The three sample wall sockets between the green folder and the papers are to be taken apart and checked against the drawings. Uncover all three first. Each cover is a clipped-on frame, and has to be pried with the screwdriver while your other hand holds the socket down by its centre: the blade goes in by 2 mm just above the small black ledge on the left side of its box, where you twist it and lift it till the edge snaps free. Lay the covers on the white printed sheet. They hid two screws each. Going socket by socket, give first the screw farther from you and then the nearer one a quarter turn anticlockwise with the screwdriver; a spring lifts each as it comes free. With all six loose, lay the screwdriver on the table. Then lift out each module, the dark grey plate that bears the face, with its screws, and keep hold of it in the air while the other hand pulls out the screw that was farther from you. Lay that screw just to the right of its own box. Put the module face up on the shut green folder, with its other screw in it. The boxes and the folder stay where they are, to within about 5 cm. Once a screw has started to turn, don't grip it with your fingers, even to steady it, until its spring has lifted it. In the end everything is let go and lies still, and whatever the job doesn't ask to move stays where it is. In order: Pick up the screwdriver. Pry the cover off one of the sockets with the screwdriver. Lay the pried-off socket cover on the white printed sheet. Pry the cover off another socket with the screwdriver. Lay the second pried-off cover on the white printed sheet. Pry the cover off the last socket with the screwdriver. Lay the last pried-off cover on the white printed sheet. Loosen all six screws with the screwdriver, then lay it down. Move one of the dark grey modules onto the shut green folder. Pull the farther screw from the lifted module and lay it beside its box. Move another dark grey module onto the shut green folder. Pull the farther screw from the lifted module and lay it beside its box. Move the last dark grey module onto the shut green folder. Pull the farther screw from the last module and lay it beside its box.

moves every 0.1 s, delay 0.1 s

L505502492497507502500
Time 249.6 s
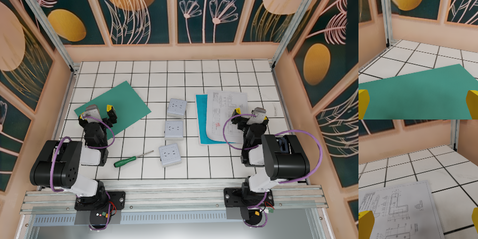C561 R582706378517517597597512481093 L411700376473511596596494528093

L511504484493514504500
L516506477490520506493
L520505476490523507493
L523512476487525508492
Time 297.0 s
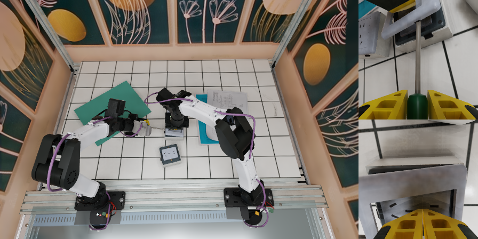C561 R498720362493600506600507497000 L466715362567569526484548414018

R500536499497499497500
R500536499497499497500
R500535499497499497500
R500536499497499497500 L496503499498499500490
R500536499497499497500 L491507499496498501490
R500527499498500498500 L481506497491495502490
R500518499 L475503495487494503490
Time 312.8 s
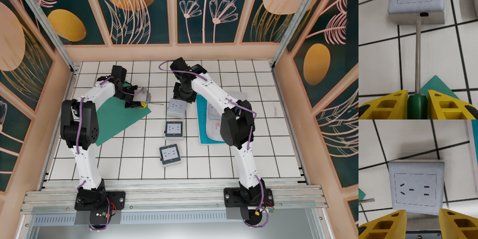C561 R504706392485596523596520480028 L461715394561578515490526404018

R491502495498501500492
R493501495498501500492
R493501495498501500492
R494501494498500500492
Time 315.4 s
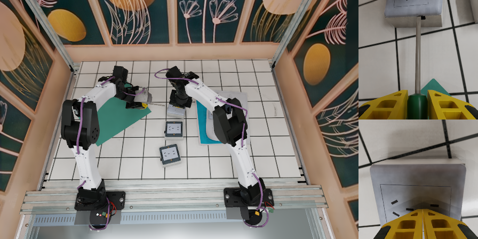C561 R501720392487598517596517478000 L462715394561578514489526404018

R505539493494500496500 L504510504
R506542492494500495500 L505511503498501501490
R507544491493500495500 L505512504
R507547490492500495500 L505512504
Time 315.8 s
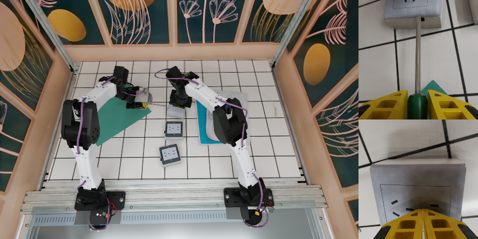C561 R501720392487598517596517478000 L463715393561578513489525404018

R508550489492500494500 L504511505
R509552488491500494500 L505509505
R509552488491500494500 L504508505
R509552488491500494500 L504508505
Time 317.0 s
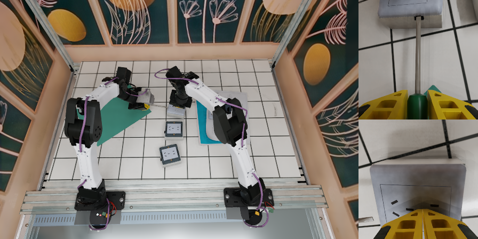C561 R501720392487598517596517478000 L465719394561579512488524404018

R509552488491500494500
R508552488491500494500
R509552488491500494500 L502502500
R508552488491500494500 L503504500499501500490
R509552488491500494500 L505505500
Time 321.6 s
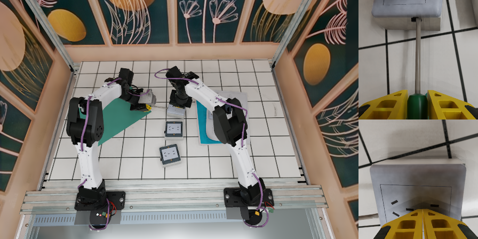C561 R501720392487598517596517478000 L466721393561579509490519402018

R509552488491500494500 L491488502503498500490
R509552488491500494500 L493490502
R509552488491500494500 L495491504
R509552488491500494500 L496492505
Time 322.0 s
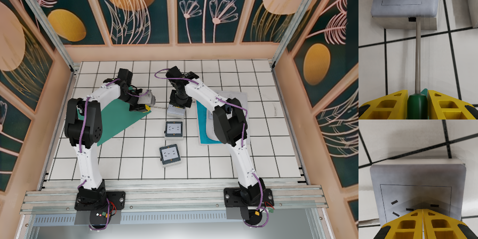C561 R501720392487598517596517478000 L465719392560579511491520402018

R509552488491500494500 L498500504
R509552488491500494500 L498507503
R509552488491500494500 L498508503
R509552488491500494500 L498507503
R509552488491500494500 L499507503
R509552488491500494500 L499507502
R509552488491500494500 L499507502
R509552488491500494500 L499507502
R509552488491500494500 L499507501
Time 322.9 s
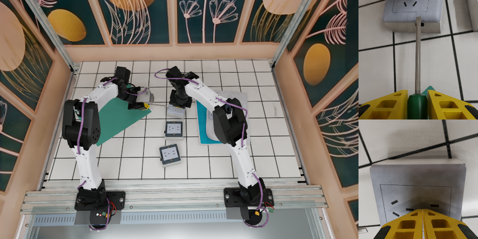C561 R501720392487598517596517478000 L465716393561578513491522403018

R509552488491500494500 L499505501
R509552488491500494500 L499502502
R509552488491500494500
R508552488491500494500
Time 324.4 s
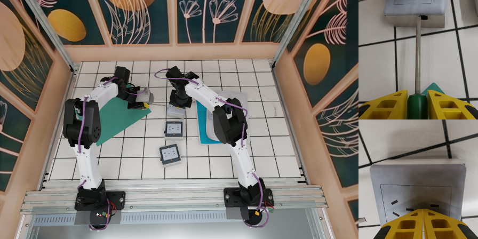C561 R501720392487598517596517478000 L463717394560579513492522403018

R509552488491500494500 L505506498498501500490
R509552488491500494500 L505505498
R509552488491500494500 L504503499
R509552488491500494500 L503500499
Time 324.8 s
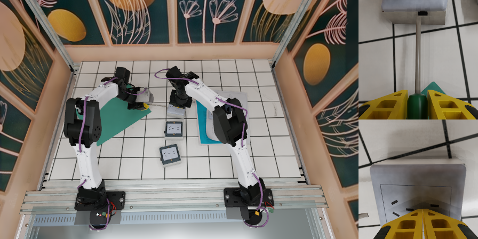C561 R501720392487598517596517478000 L463719394560579512492521403018

R509552488491500494500 L503499499
R509552488491500494500 L503499498
R509552488491500494500 L502500498
R509552488491500494500 L502500498
R509552488491500494500 L502500498
R509552488491500494500 L502500498
R509552488491500494500 L502500498
R509552488491500494500 L502500499
R509552488491500494500
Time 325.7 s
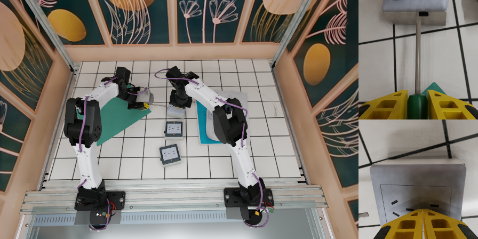C561 R501720392487598517596517478000 L464719395560579512492521403018

R509552488491500494500
R509552488491500494500
R509552488491500494500
R509552488491500494500 L501500498
R509552488491500494500 L502500496
R509552488491500494500 L502500496
R509552488491500494500 L501501496
R509552488491500494500 L500501496
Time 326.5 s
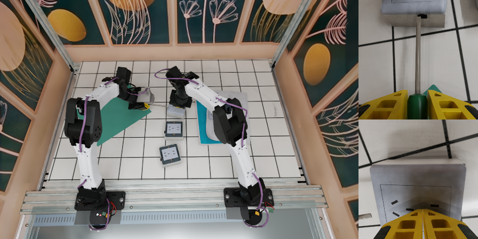C561 R501720392487598517596517478000 L464719394560579512491521403018

R509552488491500494500 L499501496
R509552488491500494500 L499501496
R509552488491500494500 L499501496
R509552488491500494500 L499501496
R509552488491500494500 L499500497
R509552488491500494500 L500497500
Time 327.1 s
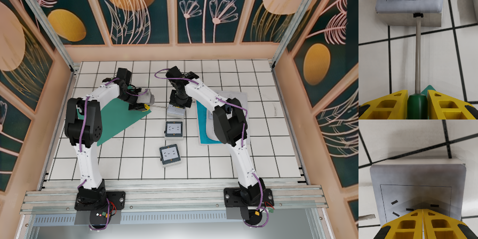C561 R501720392487598517596517478000 L464720393560579511491520402018

R509552488491500494500 L500495502
R509552488491500494500 L500495502
R509552488491500494500 L500495502
R509552488491500494500 L500495501
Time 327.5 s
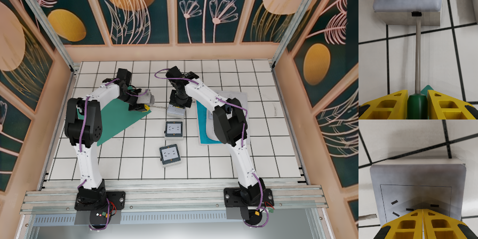C561 R501720392487598517596517478000 L464720393560579511491520402018

R509552488491500494500 L500495501
R509552488491500494500 L500495501
R509552488491500494500 L500496500
R509552488491500494500 L500496500
R509552488491500494500 L500497500
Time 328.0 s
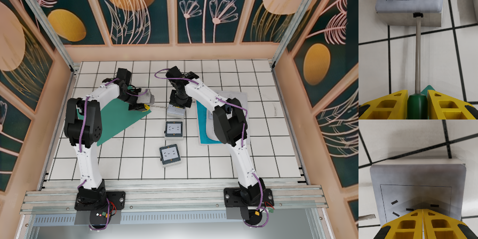C561 R501720392487598517596517478000 L464720393560579511492520402018

R509552488491500494500
R509552488491500494500
R509552488491500494500
R509552488491500494500 L502503500499501500490
R509552488491500494500 L503504500
R509552488491500494500 L505505500
R509552488491500494500 L507507500498502500490
R509552488491500494500 L508507501498503500490
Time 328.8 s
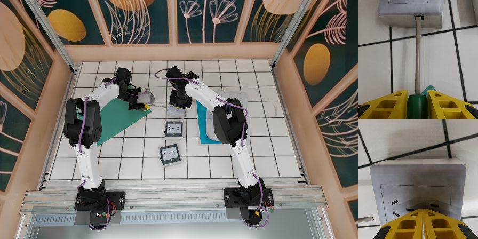C561 R501720392487598517596517478000 L465719393561579512491521403018

R509552488491500494500 L509507501499503500490
R509552488491500494500 L506507502
R509552488491500494500 L504508502
R509552488491500494500 L503508503
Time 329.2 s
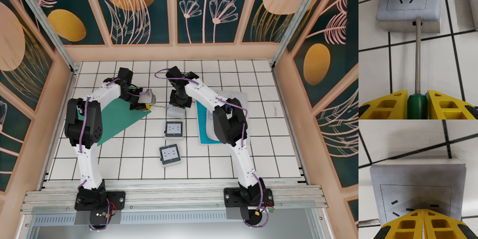C561 R501720392487598517596517478000 L466719393561579511490521403018

R509552488491500494500 L503508502
R509552488491500494500 L503508503
R509552488491500494500 L503509502
R509552488491500494500 L502509500
R509552488491500494500 L501508498
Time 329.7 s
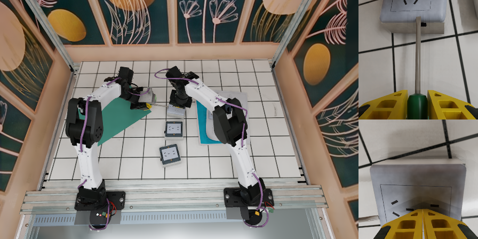C561 R501720392487598517596517478000 L467718394561578512490522403018

R509552488491500494500 L501508497
R509552488491500494500 L501508497
R509552488491500494500 L499507497
R509552488491500494500 L498507497
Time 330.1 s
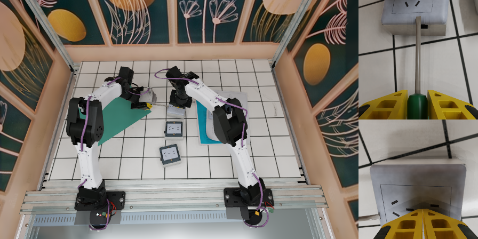C561 R501720392487598517596517478000 L468719395562578511490522403018

R509552488491500494500 L494506498
R509552488491500494500 L490505499
R509552488491500494500 L490505498498500502490
R509552488491500494500 L486500498498499502490
R509552488491500494500 L482495498498497503490
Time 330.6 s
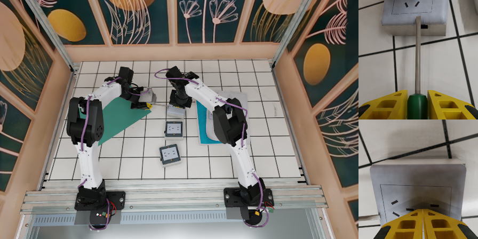C561 R501720392487598517596517478000 L468719395563577511489523403018

R509552488491500494500 L485494496499497503490
R509552488491500494500 L489494495499496502490
R509552488491500494500 L492494496499496502490
R509552488491500494500 L492493496500496501490
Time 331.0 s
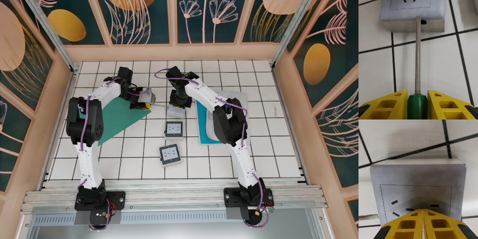C561 R501720392487598517596517478000 L466720395562578510488522403018

R509552488491500494500 L492491497500496501490
R509552488491500494500 L493488499501497500490
R509552488491500494500 L494486501502497500490
R509552488491500494500 L494486501502497500490
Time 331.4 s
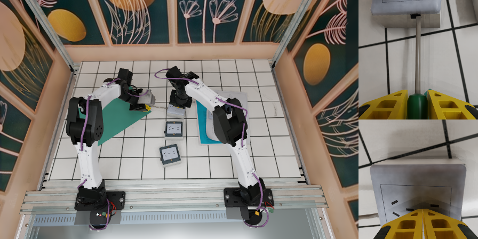C561 R501720392487598517596517478000 L465721393561579509489520403018

R509552488491500494500 L496486501502497500490
R509552488491500494500 L496487501502497500490
R509552488491500494500 L497487502
R509552488491500494500 L498490502
R509552488491500494500 L498496501
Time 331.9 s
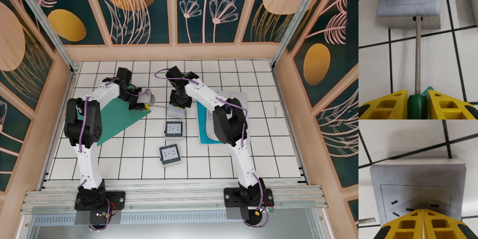C561 R501720392487598517596517478000 L465718393561579512490522403018

R509552488491500494500 L499500500
R509552488491500494500
R509552488491500494500
R509552488491500494500
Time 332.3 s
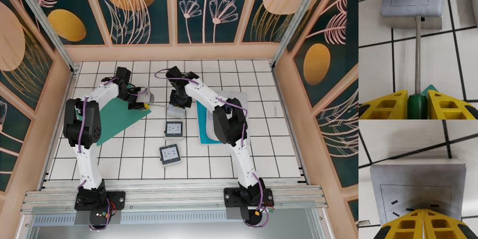C561 R501720392487598517596517478000 L464718393561579512491522403018

R509552488491500494500 L503502500499501500490
R509552488491500494500 L505503499
R509552488491500494500 L505506498
R509552488491500494500 L504509498498502500490
R509552488491500494500 L503512498497501500490
R509552488491500494500 L503514498496501500490
R509552488491500494500 L504515498496502500490
R509552488491500494500 L504515498496502500490
R509552488491500494500 L504515498497502500490
R509552488491500494500 L504514498497502500490
R509552488491500494500 L504514498497502500490
R509552488491500494500 L503513498497501500490
R509552488491500494500 L503509499
R509552488491500494500 L503502500
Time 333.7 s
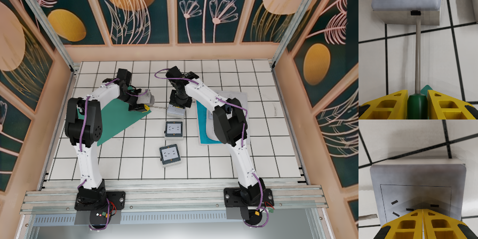C561 R501720392487598517596517478000 L464721393560579510491518402018

R509552488491500494500 L503498501
R509552488491500494500 L503498501
R509552488491500494500 L502498501
R509552488491500494500 L502498501
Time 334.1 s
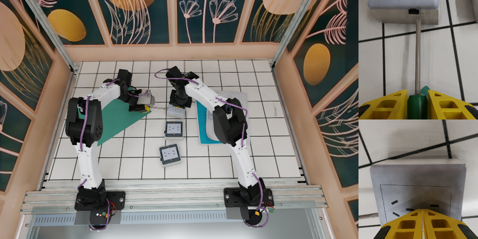C561 R501720392487598517596517478000 L465722392560579509491518402018

R509552488491500494500 L501498501
R509552488491500494500 L501498501
R509552488491500494500 L501498501
R509552488491500494500 L501498501
R509552488491500494500 L501498501
R509552488491500494500 L500498501
R509552488491500494500
R509552488491500494500
R509552488491500494500
R509552488491500494500
R509552488491500494500
R509552488491500494500 L498498502
R509552488491500494500 L497498504
R509552488491500494500 L498495506502500500490
R509552488491500494500 L498495506502500500490
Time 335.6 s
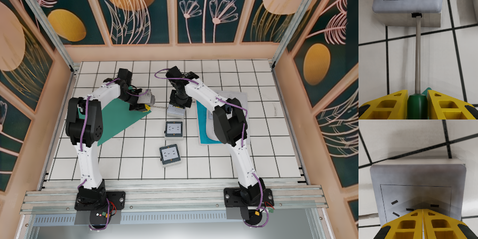C561 R501720392487598517596517478000 L465720394561579510491520402018

R509552488491500494500 L498498503
R509552488491500494500 L498500501
R509552488491500494500 L498502499
R509552488491500494500 L498503498
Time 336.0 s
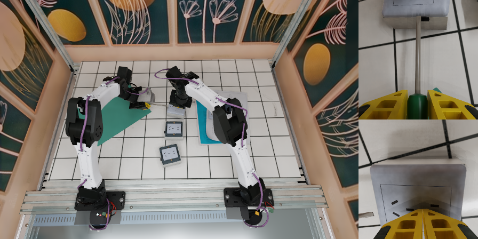C561 R501720392487598517596517478000 L465719395561578512491522403018

R509552488491500494500 L497503499
R509552488491500494500 L497503499
R509552488491500494500 L498503498
R509552488491500494500 L498503498
R509552488491500494500 L498503498
R509552488491500494500 L498503498
R509552488491500494500 L498502498
R509552488491500494500 L498502498
R509552488491500494500 L499502498
R509552488491500494500 L499502499
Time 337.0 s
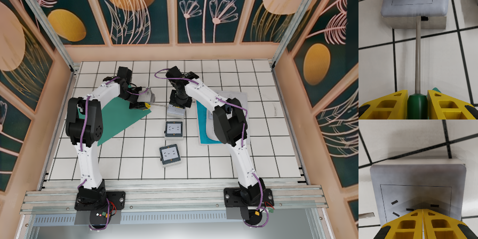C561 R501720392487598517596517478000 L465719395561578511490522403018

R509552488491500494500 L499502499
R509552488491500494500
R509552488491500494500
R509552488491500494500
R509552488491500494500
R509552488491500494500 L502502498
R509552488491500494500 L504504497499501500490
R509552488491500494500 L504505497
R509552488491500494500 L504508497498501500490
R509552488491500494500 L504510496
R509552488491500494500 L503509497498500500490
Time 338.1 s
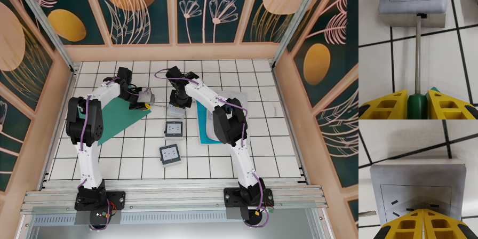C561 R501720392487598517596517478000 L465721395561579510490520402018

R509552488491500494500 L503506497
R509552488491500494500 L503504498
R509552488491500494500 L504504497
R509552488491500494500 L503504497
R509552488491500494500 L503504498
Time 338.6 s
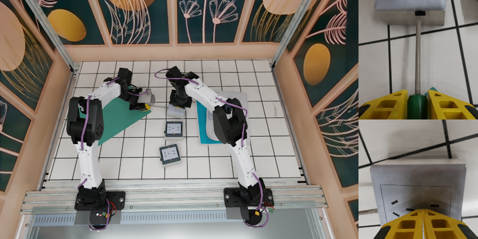C561 R501720392487598517596517478000 L465722394561579509490519402018

R509552488491500494500 L503502499
R509552488491500494500 L503501500
R509552488491500494500 L503501500
R509552488491500494500 L502500501
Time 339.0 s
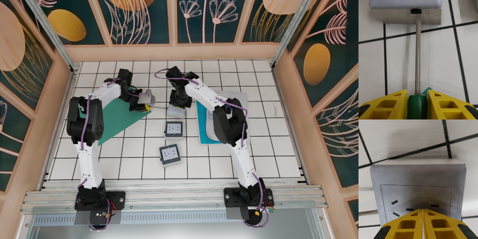C561 R501720392487598517596517478000 L465723393560579508490518402018

R509552488491500494500 L502499502
R509552488491500494500 L501499502
R509552488491500494500 L501499502
R509552488491500494500
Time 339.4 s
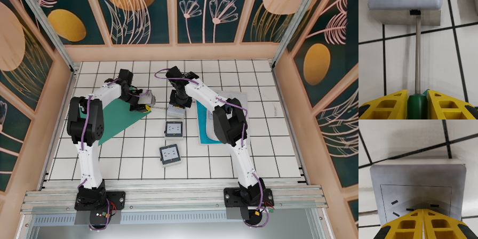C561 R501720392487598517596517478000 L465723393561579508490518402018

R509552488491500494500
R509552488491500494500
R509552488491500494500
R509552488491500494500 L496500501
R509552488491500494500 L493500502499499500490
R509552488491500494500 L492500502
R509552488491500494500 L494498502
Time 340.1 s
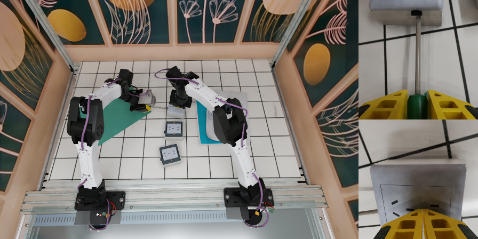C561 R501720392487598517596517478000 L466723394561579509490518402018

R509552488491500494500 L495496503501499500490
R509552488491500494500 L495492504
R509552488491500494500 L496488505503499500490
R509552488491500494500 L496489504
R509552488491500494500 L496489504
R509552488491500494500 L496489504
R509552488491500494500 L496489504
R509552488491500494500 L496489504
R509552488491500494500 L496489504
R509552488491500494500 L496490504
R509552488491500494500 L497490504
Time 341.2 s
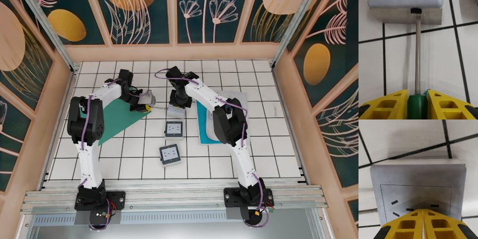C561 R501720392487598517596517478000 L465723394561579509491518402018

R509552488491500494500 L499490504
R509552488491500494500 L500490503
R509552488491500494500 L500491503
R509552488491500494500 L500494501
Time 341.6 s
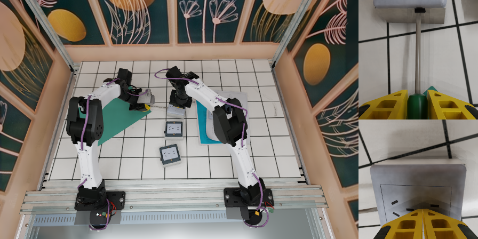C561 R501720392487598517596517478000 L465722395561579510491519402018

R509552488491500494500
R509552488491500494500 L500502498
R509552488491500494500 L500503498
R509552488491500494500 L500503498
R509552488491500494500 L499503498
R509552488491500494500 L499503498
R509552488491500494500 L500503498
R509552488491500494500 L500503498
R509552488491500494500 L500503499
R509552488491500494500 L500503499
R509552488491500494500 L499503498
R509552488491500494500 L500502499
R509552488491500494500 L500502499
R509552488491500494500 L502502497499501500490
R509552488491500494500 L505502496
R509552488491500494500 L507502496499502500490
R509552488491500494500 L505502497
R509552488491500494500 L504502497
R509552488491500494500 L504503497
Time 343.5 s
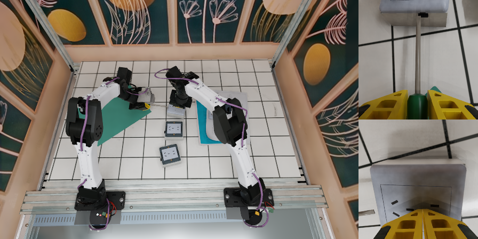C561 R501720392487598517596517478000 L465720395561579511491520403018

R509552488491500494500 L503504496
R509552488491500494500 L503504496
R509552488491500494500 L502504497
R509552488491500494500 L501504497
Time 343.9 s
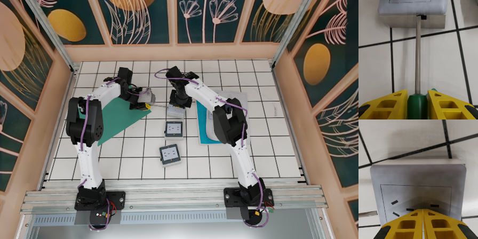C561 R501720392487598517596517478000 L466720394561579511491520403018

R509552488491500494500 L501504497
R509552488491500494500 L501504497
R509552488491500494500 L501504497
R509552488491500494500 L501503498
R509552488491500494500
R509552488491500494500
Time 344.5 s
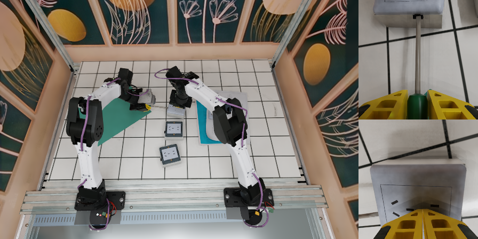C561 R501720392487598517596517478000 L466721394561579510490519402018

R509552488491500494500
R509552488491500494500
R509552488491500494500
R509552488491500494500
R509552488491500494500
R509552488491500494500 L501501501
R509552488491500494500 L503501500500501500490
R509552488491500494500 L505501499
R509552488491500494500 L505501499
R509552488491500494500 L505501500
R509552488491500494500 L505501500
R509552488491500494500 L505501500
R509552488491500494500 L505501500
R509552488491500494500 L505501500
R509552488491500494500 L504501500
R509552488491500494500 L504501500
R509552488491500494500 L504501500
R509552488491500494500 L504500500
R509552488491500494500 L504499501
R509552488491500494500 L505499501
R509552488491500494500 L504498502500501500490
R509552488491500494500 L504498502
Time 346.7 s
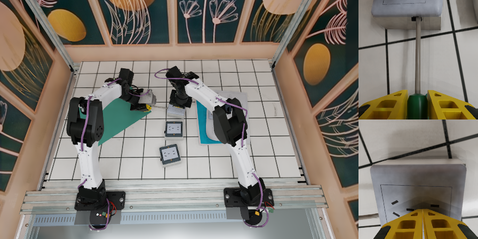C561 R501720392487598517596517478000 L466721393561579509490519402018

R509552488491500494500 L504498502
R509552488491500494500 L504499502
R509552488491500494500 L504499502
R509552488491500494500 L503499501
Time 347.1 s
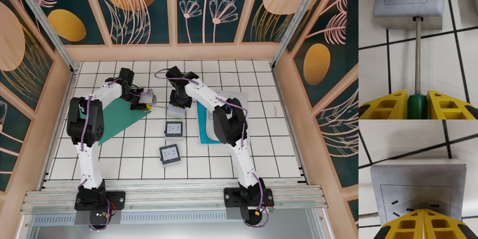C561 R501720392487598517596517478000 L467721394560580510489520403018

R509552488491500494500 L503499500
R509552488491500494500 L503500499
R509552488491500494500 L503500499499501497490
R509552488491500494500 L503500499
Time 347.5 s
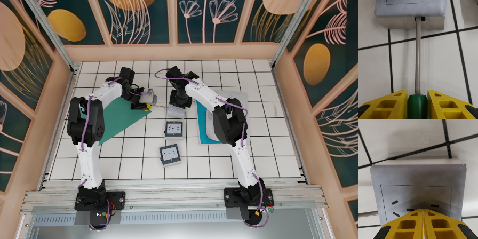C561 R501720392487598517596517478000 L467720394559580510489521403018

R509552488491500494500 L502500499
R509552488491500494500 L503500499504502497490
R509552488491500494500 L504500499509502496490
R509552488491500494500 L504499498514503495490
R509552488491500494500 L505497498518504496490
R509552488491500494500 L504493499520504497490
